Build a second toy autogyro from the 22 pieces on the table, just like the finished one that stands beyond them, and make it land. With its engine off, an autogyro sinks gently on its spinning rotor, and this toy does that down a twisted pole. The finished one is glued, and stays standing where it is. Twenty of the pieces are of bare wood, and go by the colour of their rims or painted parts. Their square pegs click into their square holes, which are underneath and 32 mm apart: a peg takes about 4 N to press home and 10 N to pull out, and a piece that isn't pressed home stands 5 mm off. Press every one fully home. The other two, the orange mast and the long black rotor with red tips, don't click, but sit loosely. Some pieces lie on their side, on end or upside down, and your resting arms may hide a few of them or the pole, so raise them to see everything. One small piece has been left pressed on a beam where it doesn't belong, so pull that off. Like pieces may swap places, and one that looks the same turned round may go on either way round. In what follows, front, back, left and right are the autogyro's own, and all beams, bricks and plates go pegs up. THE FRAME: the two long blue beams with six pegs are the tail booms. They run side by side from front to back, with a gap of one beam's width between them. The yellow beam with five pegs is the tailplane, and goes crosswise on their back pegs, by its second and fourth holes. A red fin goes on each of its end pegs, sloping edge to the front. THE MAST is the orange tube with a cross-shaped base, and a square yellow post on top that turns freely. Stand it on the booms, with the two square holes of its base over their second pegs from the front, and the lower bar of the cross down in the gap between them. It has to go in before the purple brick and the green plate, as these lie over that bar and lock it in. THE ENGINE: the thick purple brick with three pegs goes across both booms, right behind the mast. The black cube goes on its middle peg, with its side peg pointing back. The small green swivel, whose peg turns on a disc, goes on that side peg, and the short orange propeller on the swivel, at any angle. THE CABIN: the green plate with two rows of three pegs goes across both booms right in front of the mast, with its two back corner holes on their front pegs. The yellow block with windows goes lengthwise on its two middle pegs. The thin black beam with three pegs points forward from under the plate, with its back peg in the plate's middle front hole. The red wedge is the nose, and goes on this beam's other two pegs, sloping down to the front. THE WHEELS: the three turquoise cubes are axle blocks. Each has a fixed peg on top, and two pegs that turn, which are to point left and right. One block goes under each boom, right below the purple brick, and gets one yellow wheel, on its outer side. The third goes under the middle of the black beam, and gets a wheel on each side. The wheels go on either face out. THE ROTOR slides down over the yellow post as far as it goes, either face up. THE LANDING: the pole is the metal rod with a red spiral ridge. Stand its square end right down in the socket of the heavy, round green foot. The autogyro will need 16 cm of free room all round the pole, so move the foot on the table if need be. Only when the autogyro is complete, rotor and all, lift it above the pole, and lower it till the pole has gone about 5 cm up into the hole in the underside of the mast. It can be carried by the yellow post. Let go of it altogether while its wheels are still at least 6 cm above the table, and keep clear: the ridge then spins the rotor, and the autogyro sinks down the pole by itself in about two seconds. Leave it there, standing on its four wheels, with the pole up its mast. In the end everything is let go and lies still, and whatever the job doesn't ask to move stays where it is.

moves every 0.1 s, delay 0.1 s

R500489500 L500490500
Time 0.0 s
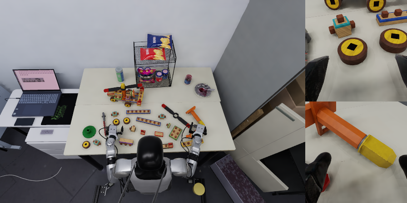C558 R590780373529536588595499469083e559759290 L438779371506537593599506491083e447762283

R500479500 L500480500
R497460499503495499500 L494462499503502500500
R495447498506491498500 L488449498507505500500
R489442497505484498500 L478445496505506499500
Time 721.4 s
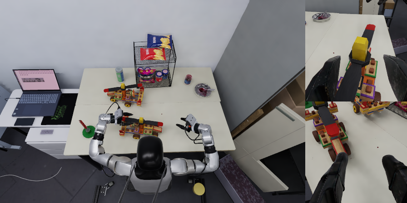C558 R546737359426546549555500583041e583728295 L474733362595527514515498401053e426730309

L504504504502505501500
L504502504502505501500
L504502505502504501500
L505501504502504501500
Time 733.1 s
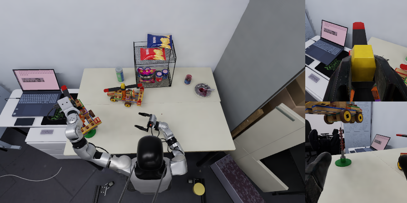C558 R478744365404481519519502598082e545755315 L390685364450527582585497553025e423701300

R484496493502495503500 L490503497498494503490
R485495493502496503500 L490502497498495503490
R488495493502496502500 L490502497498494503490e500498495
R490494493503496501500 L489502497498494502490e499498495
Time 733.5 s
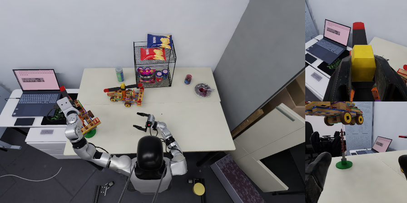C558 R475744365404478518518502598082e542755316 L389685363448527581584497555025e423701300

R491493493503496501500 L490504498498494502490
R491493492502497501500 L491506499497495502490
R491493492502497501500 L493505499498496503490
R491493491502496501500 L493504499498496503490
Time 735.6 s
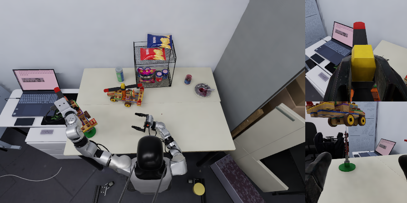C558 R473742363404477514515500599082e541755316 L386685362442526577580499560024e424702304

L500503501
L498500499
hold
hold
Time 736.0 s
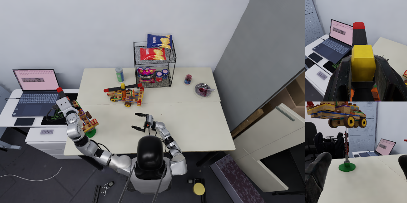C558 R473742363404477514515500599082e541755316 L386686363443527577580500559024e424703305

hold
hold
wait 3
L500505498
L500510497
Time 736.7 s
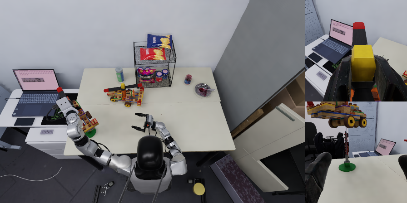C558 R473742363404477514515500599082e541755316 L386686363443528577580499559025e424703305

L501512497
L504507497502502500490
L504505497503502501490e494511488
L502506497503501501490e494511487
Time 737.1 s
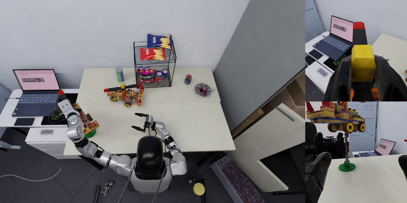C558 R473742363404477514515500599082e541755316 L386692362443530577580501560025e423708304

L502506497503500501490
L503500498506501500490
L502500498505501501490
L499504496503500501490
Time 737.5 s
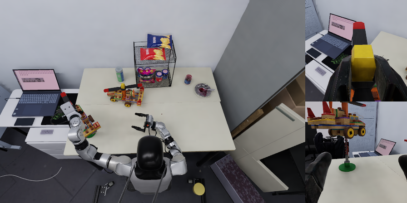C558 R473742363404477514515500599082e541755316 L386698363444530577581500559025e421713302

L499504495502499502490e497508490
L498504495502498502490e497508489
L500503496502499502490
L502499498505501502490
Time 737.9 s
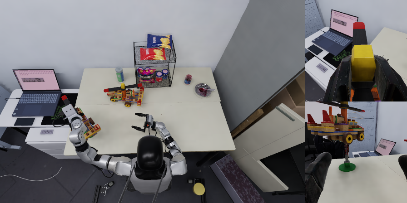C558 R473742363404477514515500599082e541755316 L385704362443531576580501560025e421717300

L501501497504500502490
L499504496502499502490
L498503496
L499503496e498505490
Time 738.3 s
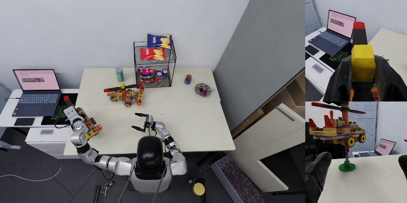C558 R473742363404477514515500599082e541755316 L386708362444529577581498559025e421722299

L499500496e498502489
L500497497502500502490
L501495498503501502490
L500497498502500503490
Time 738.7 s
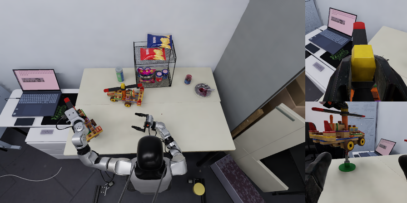C558 R473742363404477514515500599082e541755316 L386711362443530577580499560025e420724297

L499497498
L499497497
L499498497
L499497497
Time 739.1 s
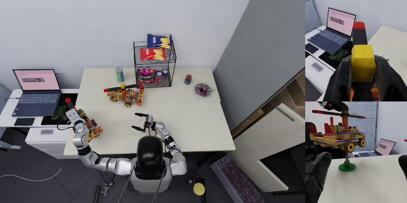C558 R473742363404477514515500599082e541755316 L386713362444529577581499559025e420726297

L499494497
L499494497
L498494497
L498494497
L498494497
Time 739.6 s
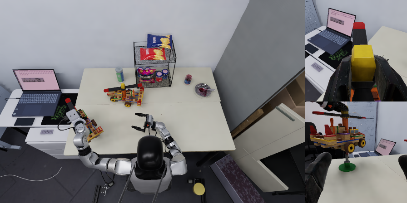C558 R473742363404477514515500599082e541755316 L386714362444529578581499559025e421727296

L499494498
L499494498
L499495499
L500497499
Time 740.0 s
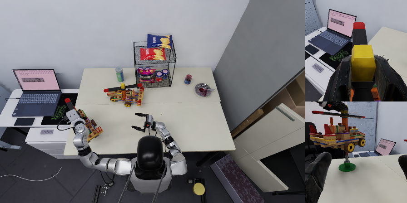C558 R473742363404477514515500599082e541755316 L386713362443528578581499559025e420727296

hold
hold
hold
hold
L500501500500500499540
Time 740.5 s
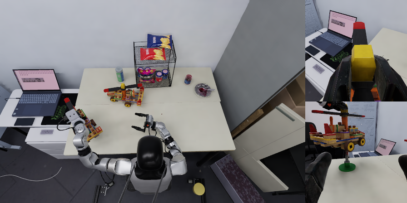C558 R473742363404477514515500599082e541755316 L386712361443527577580500559025e420726296

L500501500500500499540
L500506500498501499540
L501518502494501498524
L500515501495500498510
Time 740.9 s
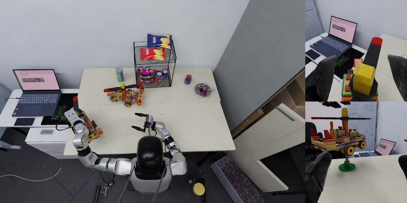C558 R473742363404477514515500599082e541755316 L386709361442523578580498560068e420726296

L500510501497500498500
L500506500
L500502500
hold
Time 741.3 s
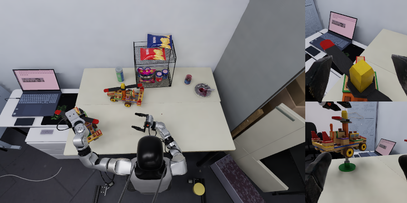C558 R473742363404477514515500599082e541755316 L386711361442526577580499560074e420726296

L505498493
L511496486499500500500
L515493481
L515492482
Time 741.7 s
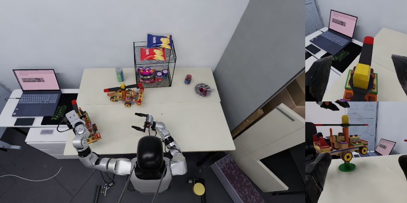C558 R473742363404477514515500599082e541755316 L388711358442528577580499560074e420727296

L513492485e497496488
L511493489e497494485
L509494492
L509491494503501499500
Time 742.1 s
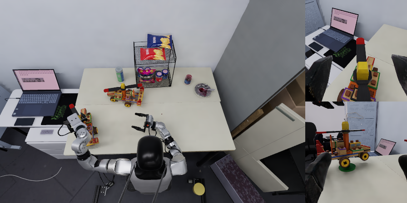C558 R473742363404477514515500599082e541755316 L391710353442529576580501560074e420726293

L507493493
L506495493
L506495493e498493487
L505496494e498493486
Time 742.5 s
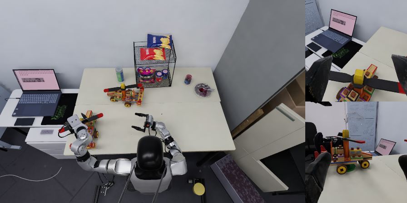C558 R473742363404477514515500599082e541755316 L393708351443528577580499560074e420726291

L504495497
L503494500
L501497500
hold
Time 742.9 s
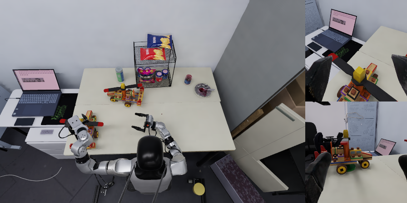C558 R473742363404477514515500599082e541755316 L394707350443528577580499560074e419725288

hold
hold
hold
hold
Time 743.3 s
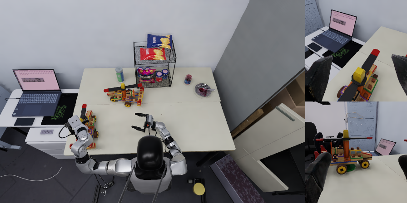C558 R473742363404477514515500599082e541755316 L394707350443527577580499560074e419725288

hold
hold
hold
hold
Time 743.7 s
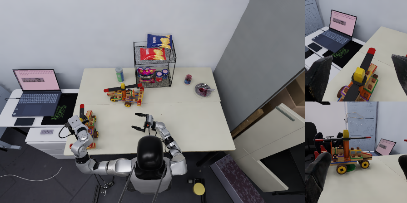C558 R473742363404477514515500599082e541755316 L394707350443527577580499560074e419724288

hold
hold
hold
hold
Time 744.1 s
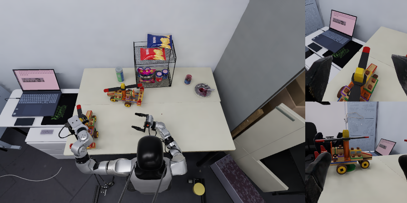C558 R473742363404477514515500599082e541755316 L394707350443527577580499560074e419724288

hold
hold
hold
hold
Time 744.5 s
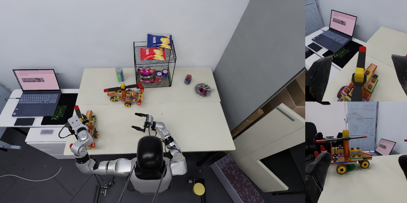C558 R473742363404477514515500599082e541755316 L394707350443527577580499560074e419724288

hold
hold
hold
hold
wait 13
done
